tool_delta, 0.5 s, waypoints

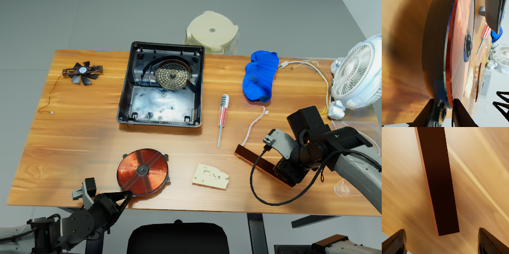R 293 713 237, -4 99 15, 66 -8 74, 64. L -154 771 161, 63 46 63, 32 -89 33, 17. Camera 818, 3 89 45, 100 -4 0

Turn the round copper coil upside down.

R500500498499501500501 L500527483501501500483
